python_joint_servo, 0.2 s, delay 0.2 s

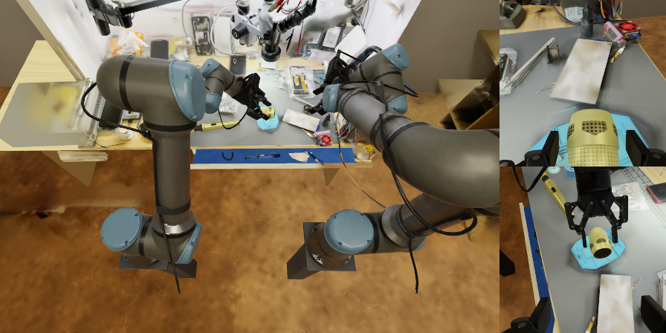R joints -86 -89 -124 -44 125 -66, 469 -260 186, 17 59 -79, 96 -28 0, 87. L joints -99 -125 -105 -38 42 88, 543 -113 40, -11 -75 -65, -99 14 0, 68. Camera -188 -31 949, 46 -1 -89, 1 -100 1
right.servo_j([-1.501, -1.559, -2.162, -0.762, 2.173, -1.153])
right.gripper.move(0.087)
left.servo_j([-1.726, -2.184, -1.830, -0.662, 0.733, 1.530])
left.gripper.move(0.068)

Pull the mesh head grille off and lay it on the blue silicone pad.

left.servo_j([-1.723, -2.161, -1.836, -0.671, 0.733, 1.520])
left.gripper.move(0.088)
